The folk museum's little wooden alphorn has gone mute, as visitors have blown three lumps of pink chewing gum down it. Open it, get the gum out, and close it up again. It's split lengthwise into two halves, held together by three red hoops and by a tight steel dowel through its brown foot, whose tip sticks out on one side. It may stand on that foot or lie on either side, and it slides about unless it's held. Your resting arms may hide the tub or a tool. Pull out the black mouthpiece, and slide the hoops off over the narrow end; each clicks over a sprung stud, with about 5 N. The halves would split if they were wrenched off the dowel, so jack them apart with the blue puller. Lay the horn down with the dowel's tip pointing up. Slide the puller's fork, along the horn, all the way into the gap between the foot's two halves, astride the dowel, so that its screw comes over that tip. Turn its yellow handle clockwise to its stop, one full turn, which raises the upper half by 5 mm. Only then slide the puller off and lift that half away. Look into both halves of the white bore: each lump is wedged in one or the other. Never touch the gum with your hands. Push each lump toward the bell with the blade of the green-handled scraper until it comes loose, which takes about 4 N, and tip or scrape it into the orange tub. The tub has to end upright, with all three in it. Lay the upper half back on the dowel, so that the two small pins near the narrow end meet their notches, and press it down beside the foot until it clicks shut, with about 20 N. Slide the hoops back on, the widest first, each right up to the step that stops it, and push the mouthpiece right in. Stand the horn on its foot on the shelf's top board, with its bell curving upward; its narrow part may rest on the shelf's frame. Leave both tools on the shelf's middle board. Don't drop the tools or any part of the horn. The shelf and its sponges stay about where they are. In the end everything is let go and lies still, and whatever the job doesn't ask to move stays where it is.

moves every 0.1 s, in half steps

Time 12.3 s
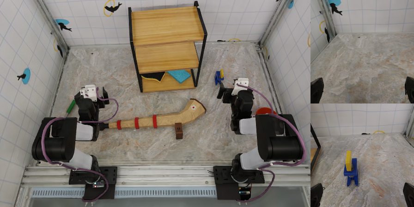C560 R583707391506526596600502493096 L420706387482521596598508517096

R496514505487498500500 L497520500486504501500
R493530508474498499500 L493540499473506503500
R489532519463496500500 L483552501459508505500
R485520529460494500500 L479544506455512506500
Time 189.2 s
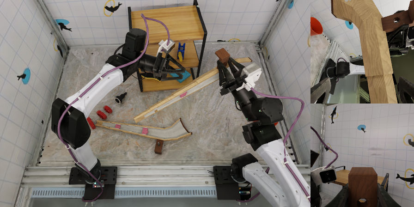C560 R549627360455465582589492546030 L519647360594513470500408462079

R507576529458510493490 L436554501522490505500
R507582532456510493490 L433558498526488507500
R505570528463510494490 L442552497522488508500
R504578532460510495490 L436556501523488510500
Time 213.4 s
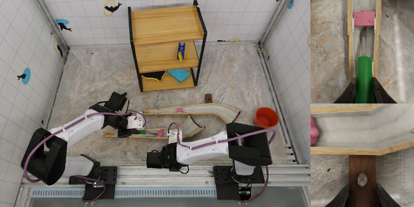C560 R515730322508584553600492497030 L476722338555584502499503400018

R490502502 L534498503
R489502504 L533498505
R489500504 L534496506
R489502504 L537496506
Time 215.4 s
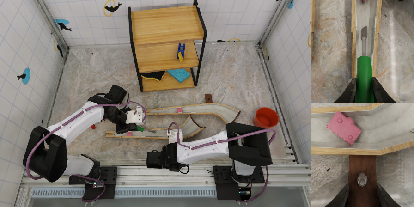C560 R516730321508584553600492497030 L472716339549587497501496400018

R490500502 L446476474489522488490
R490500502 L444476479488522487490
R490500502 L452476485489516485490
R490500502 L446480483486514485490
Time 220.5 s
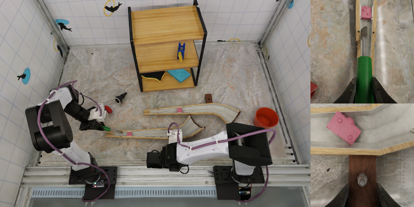C560 R516730321508584553600492497030 L435723342554582484497483402018

R490500502 L518520489515504497490
R492500503 L513508490515502497490
R492500503 L512508489513502498490
R490500502 L509508492510504498490
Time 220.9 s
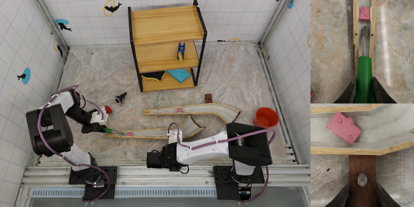C560 R516730321508584553600492497030 L437724341555583488497488401018

R492500503 L507508492507504498490
R492500503 L511508493506502500490
R490500502 L517506496508502499490
R490500502 L525506495510500501490
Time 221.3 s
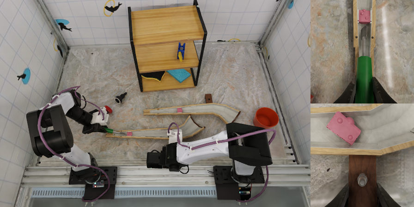C560 R516730321508584553600492497030 L438724341556582489497490401018

R490500502 L530506496510498501490
R492500503 L532504496510498501490
R492500503 L534502495508496499490
R490500502 L538504496508496497490
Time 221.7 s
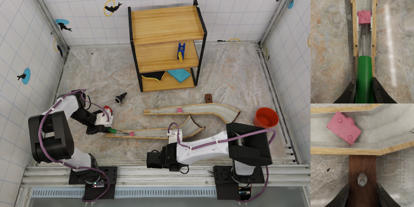C560 R516730321508584553600492497030 L442724340554584493496494400018

R490500502 L536500494507496495490
R492500503 L538500496507496495490
R492500503 L539498494508496494490
R492500503 L539498494508494494490
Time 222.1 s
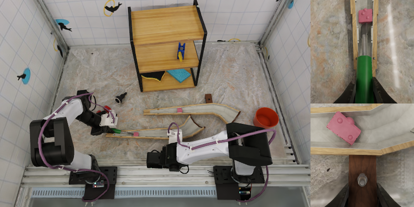C560 R516730321508584553600492497030 L447724340554584495496497400018

R490500502 L536496494508494494490
R490500502 L541496495507494495490
R492500503 L545496497505494494490
R492500503 L551494496502492494490
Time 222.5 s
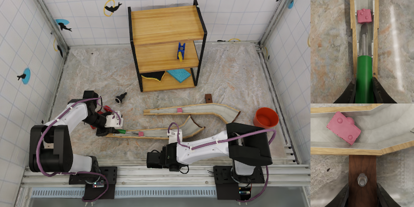C560 R516730321508584553600492497030 L453724340554584498496500400018

R490500502 L552494497500492494490
R492500503 L555492497500492494490
R492500503 L554492496501492496490
R490500502 L552492497502492494490
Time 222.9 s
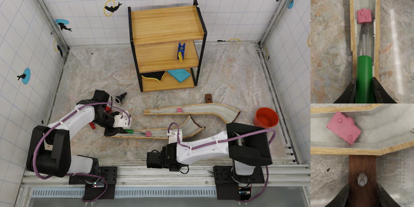C560 R516730321508584553600492497030 L461724340554584498496500400018

R492500501 L551490496502492494490
R492500503 L551490496502492494490
R492500503 L551490496501494496490
R492500503 L552490497502494494490
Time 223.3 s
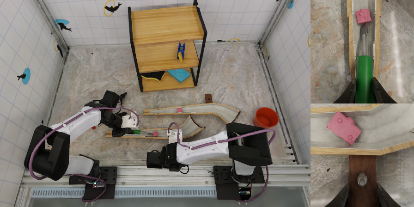C560 R516730321508584553600492497030 L470724339554584498497500400018

R492500503 L551490499502494494490
R490500502 L551490499502496494490
R490500502 L551490499501496496490
R492500503 L545490499500498494490
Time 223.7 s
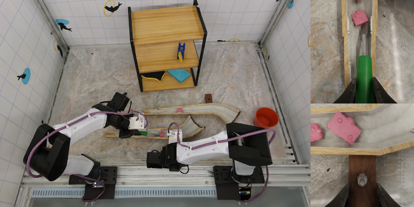C560 R516730321508584553600492497030 L478724337554584498497500400018

R492500503 L541490501500500494490
R492500503 L527490505
R492500503 L518490507
R490500502 L510490506
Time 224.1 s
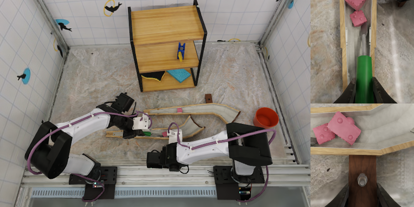C560 R516730321508584553600492497030 L481724336554584497497499400018

R490500502 L508490507
R492500503 L496486502503502497490
R492500503 L486480498501504498490
R490500502 L475464492498504499490
R492500503 L469448490497504500490
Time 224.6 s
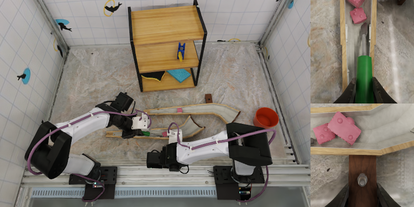C560 R516730321508584553600492497030 L479723337553585497498498400018

R492500503 L464428493500508497490
R490500502 L461416493500510494490
R490500502 L451414505501512493490
R490500502 L444414510501512490490
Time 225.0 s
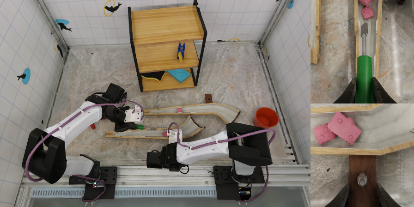C560 R516730321508584553600492497030 L472712341552585500499500400018

R492500503 L450420515502510489490
R492500503 L459430515500508487490
R490500502 L481454497496510489490
R492500503 L495474485493510489490
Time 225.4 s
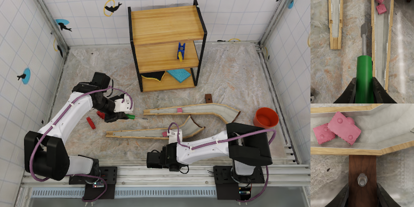C560 R516730321508584553600492497030 L465704348552585504501504400018

R492500503 L507484474493512489490
R490500502 L508486478493510489490
R490500502 L508484481495508488490
R490500502 L509484484496506489490
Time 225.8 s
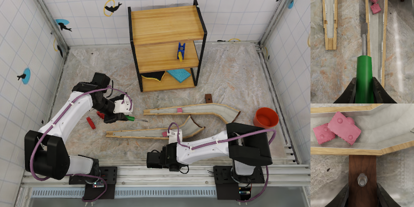C560 R516730321508584553600492497030 L465704346553585500498502400018

R492500503 L508484488498504490490
R492500503 L507486492499504492490
R492500503 L505490497
R492500503 L501494498
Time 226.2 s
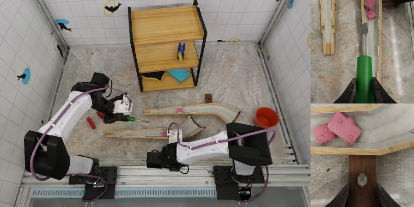C560 R516730321508584553600492497030 L465702345556583498496500400018

R490500502
R490500502
R492500503
R492500503
R490500502 L497476495497492497490
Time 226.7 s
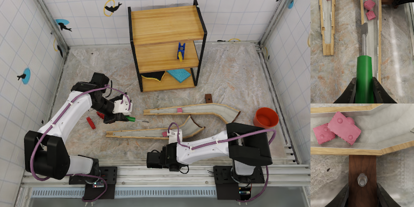C560 R516730321508584553600492497030 L465702344557582498496500400018

R490500502 L492452488494488495490
R496488502501498498490 L489424485492482491490
R502476501 L487412484492478488490
R504470501501498496490 L490426481488478490490
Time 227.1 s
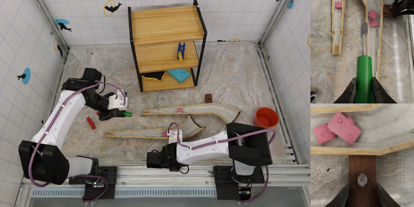C560 R516730321508584553600492497030 L463690345560580504503503400018

R509444502 L490422484489478488490
R516420503501498493490 L488414490490476487490
R532394509502502494490 L487412500496476486490
R544374522510506495490 L489418501500478487490
